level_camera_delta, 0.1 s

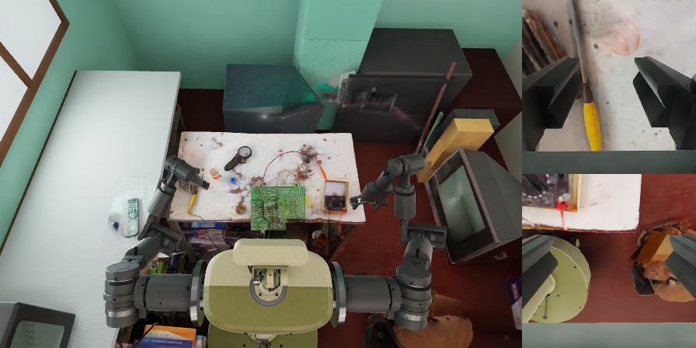R 453 1240 538, 0 100 0, 100 0 -1, 78. L -270 1318 681, 14 96 23, 93 -5 -36, 42. Camera 1375, 1 87 49, 100 -1 0

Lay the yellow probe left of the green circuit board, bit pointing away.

L465508457493490507501
